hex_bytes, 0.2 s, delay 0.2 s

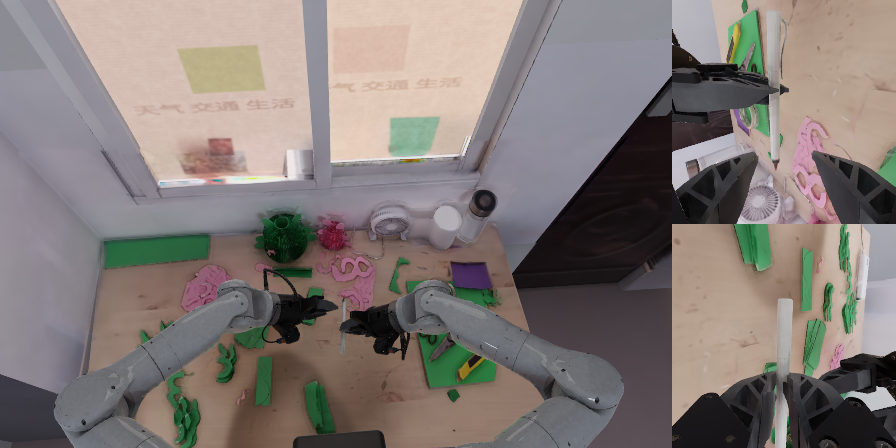R 18 1127 349, -75 66 1, -66 -75 4, 9. L -23 1111 389, 78 61 18, -61 79 -1, 44. Camera 1246, 0 87 50, 100 0 0

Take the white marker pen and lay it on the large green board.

82673E77A8A57A7897FFF7FC8027C17647EA765701
